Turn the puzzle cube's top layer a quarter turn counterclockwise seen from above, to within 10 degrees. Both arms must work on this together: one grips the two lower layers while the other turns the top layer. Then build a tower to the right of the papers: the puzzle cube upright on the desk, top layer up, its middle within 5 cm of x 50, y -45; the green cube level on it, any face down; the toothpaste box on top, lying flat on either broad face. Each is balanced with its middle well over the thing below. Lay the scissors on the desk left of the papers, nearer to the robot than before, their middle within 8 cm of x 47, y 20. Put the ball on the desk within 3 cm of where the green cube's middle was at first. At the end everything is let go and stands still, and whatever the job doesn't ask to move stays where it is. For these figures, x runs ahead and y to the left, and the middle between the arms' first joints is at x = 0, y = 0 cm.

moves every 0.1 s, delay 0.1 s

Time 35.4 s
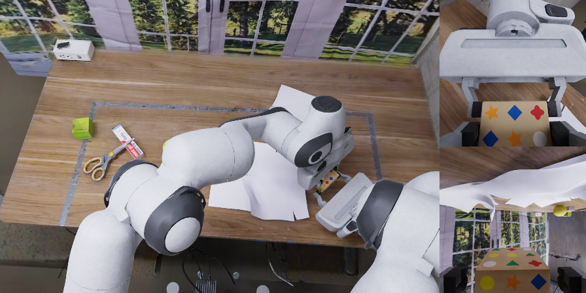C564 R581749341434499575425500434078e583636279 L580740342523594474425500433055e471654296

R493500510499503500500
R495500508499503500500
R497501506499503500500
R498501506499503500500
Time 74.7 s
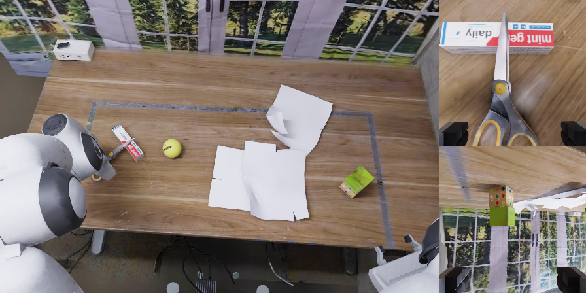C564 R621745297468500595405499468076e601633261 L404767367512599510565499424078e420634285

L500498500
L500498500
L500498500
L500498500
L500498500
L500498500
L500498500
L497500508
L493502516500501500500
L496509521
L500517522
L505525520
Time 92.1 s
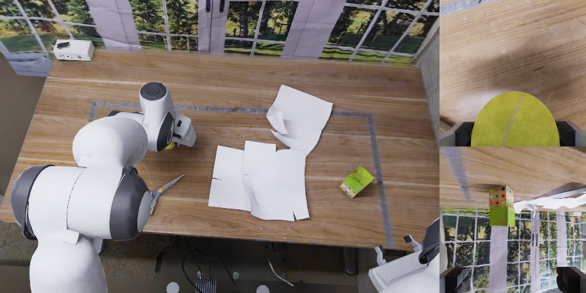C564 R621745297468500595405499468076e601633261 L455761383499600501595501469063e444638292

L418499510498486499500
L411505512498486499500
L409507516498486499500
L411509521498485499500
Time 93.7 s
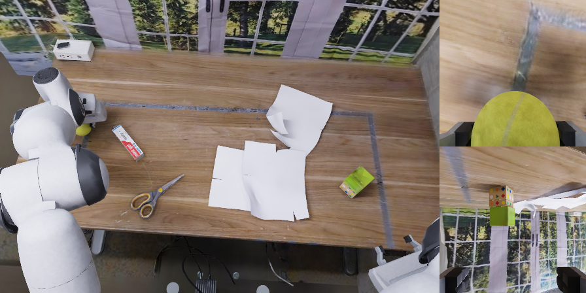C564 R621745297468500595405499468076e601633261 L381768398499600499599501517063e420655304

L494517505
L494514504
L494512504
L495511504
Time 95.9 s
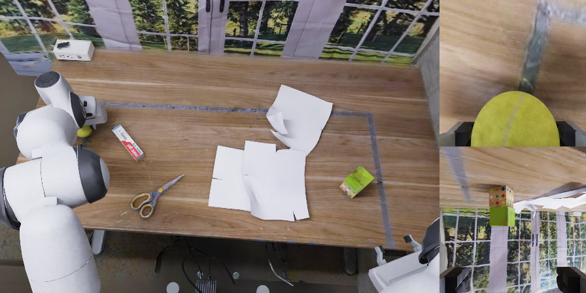C564 R621745297468500595405499468076e601633261 L380773400500600500599500517064e419660307

L501498499499500500512
L501498499
L501499498
L501499498
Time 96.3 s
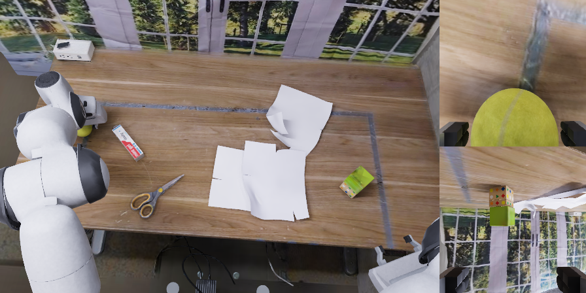C564 R621745297468500595405499468076e601633261 L380773400500600500599500517078e419660306

L500488499
L500478499
L502462498501499500500
L505449497
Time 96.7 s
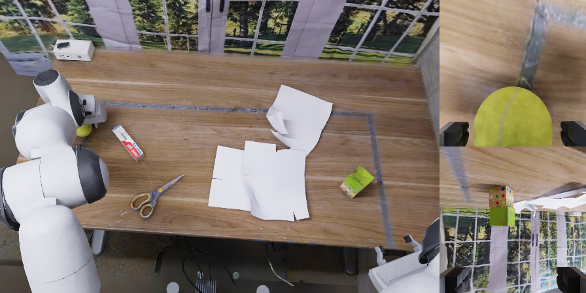C564 R621745297468500595405499468076e601633261 L380770400501600500599499517078e419658305

L514448491503495502500
L524453485504492503500
L542468476506486505500
L556481471509482507500
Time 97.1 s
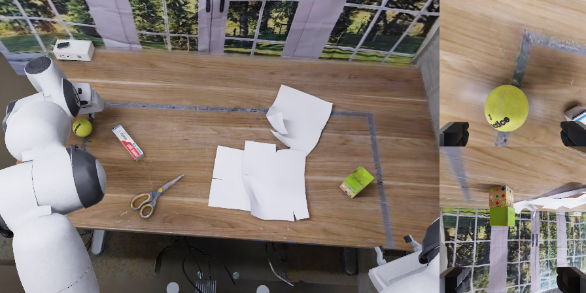C564 R621745297468500595405499468076e601633261 L383755401501600503598499520078e422649300

L569494466512477508500
L576502461513475509500
L576510460514474509500
L573514461514475510500
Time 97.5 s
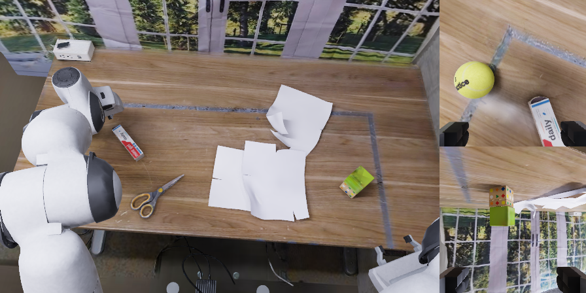C564 R621745297468500595405499468076e601633261 L402753394493599514592501540078e433639293

L559521469513478508500
L545526477512482507500
L525527487509488505500
L509529496507491505500
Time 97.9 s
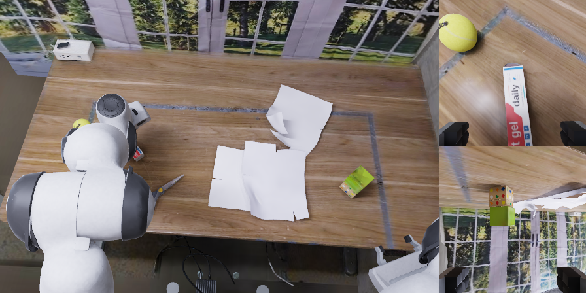C564 R621745297468500595405499468076e601633261 L422758385484596523581500559078e447636289

L497526502504495504500
L493523506503496504500
L494516506503498503500
L496510508503498502500
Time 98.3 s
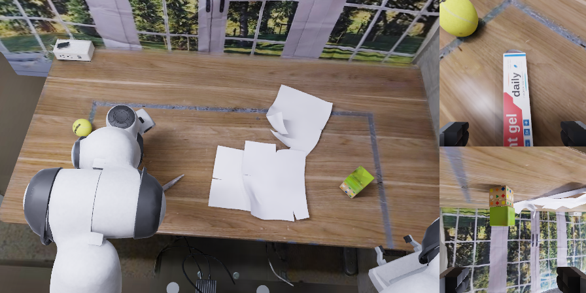C564 R621745297468500595405499468076e601633261 L423764383480595524578501562078e451639291

L498507508503498502500
L498505508503498502500
L498506507503498501500
L498506507503498502500
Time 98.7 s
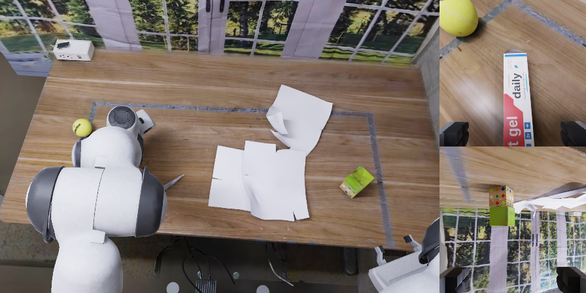C564 R621745297468500595405499468076e601633261 L423765384480595524578500562078e451640292

L498506506
L499505504
L500503503
hold
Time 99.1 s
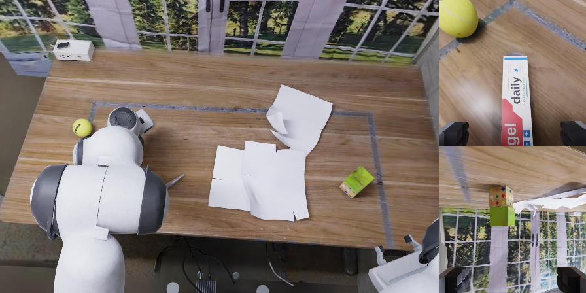C564 R621745297468500595405499468076e601633261 L422767385479594526577500564078e452642294

L501498500
L501497499
L501498498
L501498498
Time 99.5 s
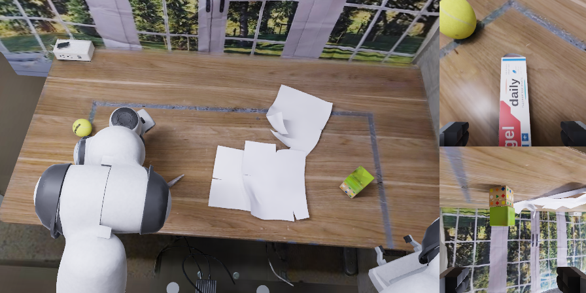C564 R621745297468500595405499468076e601633261 L422767386478594527577500564078e452642294

L500499497
L500499497
L500499497
L500499497
L500499497
L498507502
L495516507
L493522509
L492527511
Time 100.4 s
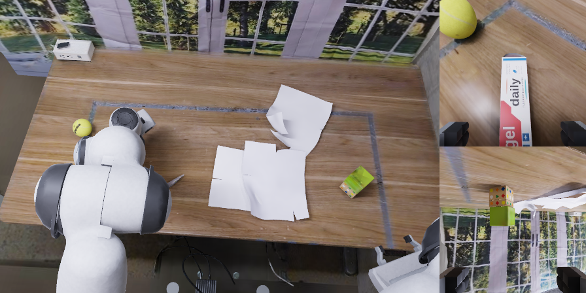C564 R621745297468500595405499468076e601633261 L422768386478594526577501564078e452643295

L492527512
L494525512
L496520511
L497516510
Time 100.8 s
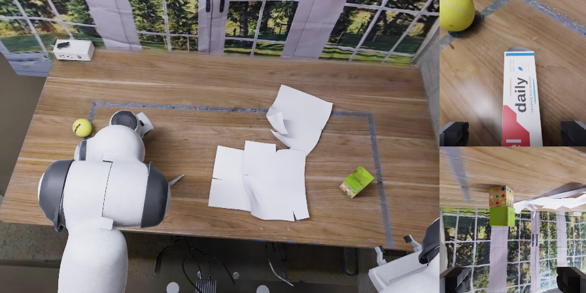C564 R621745297468500595405499468076e601633261 L420773386477594525577501564078e451646298

L498511509
L499508508
L499506508
L499505508
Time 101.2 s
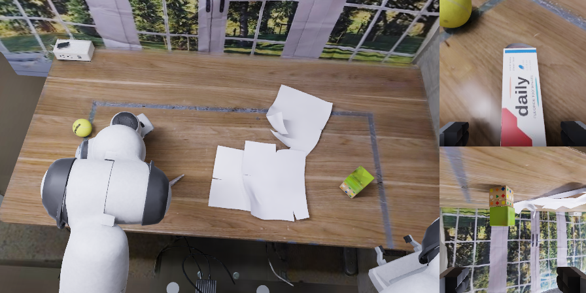C564 R621745297468500595405499468076e601633261 L419775387477594525577502564078e451648299

L499505508501500498495
L499506508501500498495
L499506507501500499493
L498505505500500499493
L499503503500501500495
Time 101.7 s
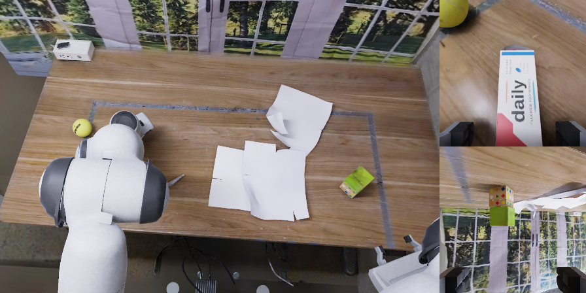C564 R621745297468500595405499468076e601633261 L419776388478594526576500564064e450649300

L501501501500501500493
L501499500500501500495
L501498499500500500495
L500498499500500500493
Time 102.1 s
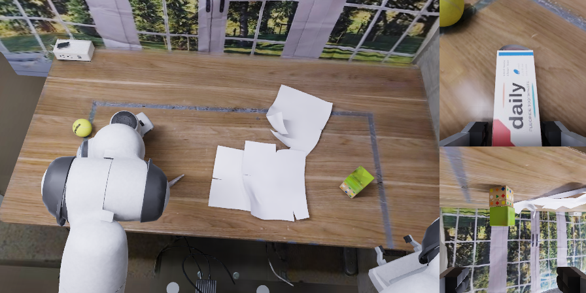C564 R621745297468500595405499468076e601633261 L419777389478594526577500564049e450650301

L500498498500500500493
L500498498500500500493
L500498498500500500493
L500498498500500500493
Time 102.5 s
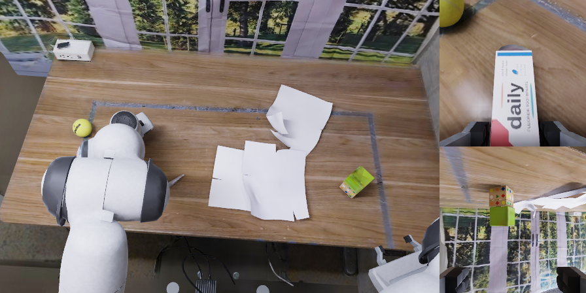C564 R621745297468500595405499468076e601633261 L419777389478594526577500564038e450650301

L501498498500500500493
L501498498500500500495
L501498498500500500495
L501498498500500500506
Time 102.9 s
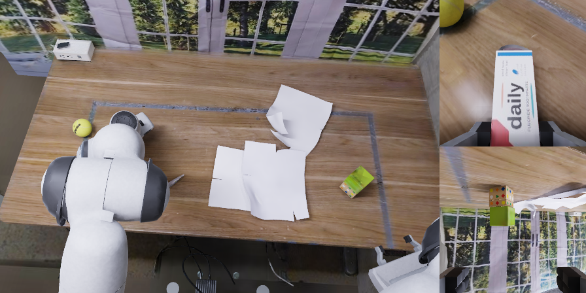C564 R621745297468500595405499468076e601633261 L419777389478594526577500564034e450650301

L501498498
L501498498
L500498498
L500498498
L500486498
L500474498
L503452498
L505434497499501500500
L518422493498503499500
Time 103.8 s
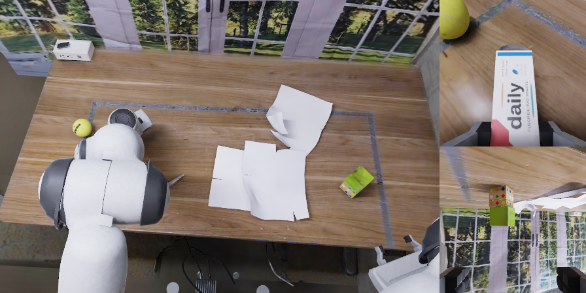C564 R621745297468500595405499468076e601633261 L419773389478593528577499564034e451648299

L529416489497505499500
L547424484497509499500
L559435480497512500500
L572455478498514500500
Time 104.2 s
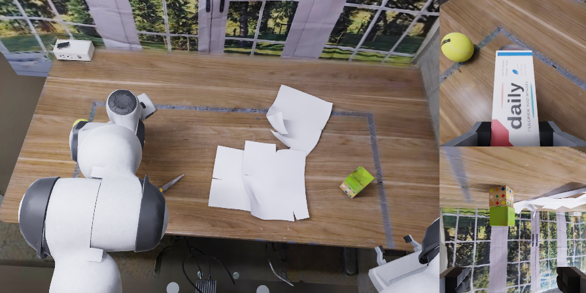C564 R621745297468500595405499468076e601633261 L428747389480594529581499558034e453633284

L579471477498515501500
L583485478498515501500
L584492479499516502500
L583494482499516503500
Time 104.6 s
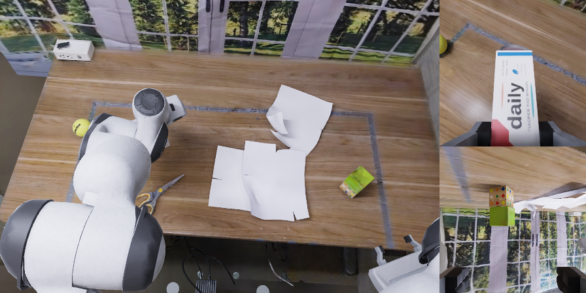C564 R621745297468500595405499468076e601633261 L454737382487594531590498543034e454626272

L583494483500516503500
L583493484500516502500
L583492485500516502500
L583491487500515502500
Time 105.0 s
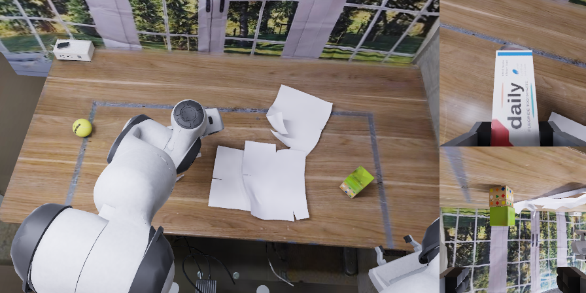C564 R621745297468500595405499468076e601633261 L481737375494594533597498524034e458625267

L584489490500515503500
L584489492501516503500
L585490494501516503500e519509505
L586493495501517504500
